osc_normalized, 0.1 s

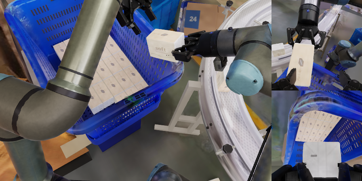R 484 -107 440, 39 70 -60, -84 54 9, 52. L 502 -10 512, -46 -61 -65, -85 50 14, 87. Camera 13 4 987, 48 2 -88, 4 -100 0

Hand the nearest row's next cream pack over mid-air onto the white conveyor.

[-0.041, -0.182, 0.014, -0.076, 0.113, -0.087, 0.20, 0.000, 0.000, 0.000, 0.000, 0.000, 0.000, -1.00]
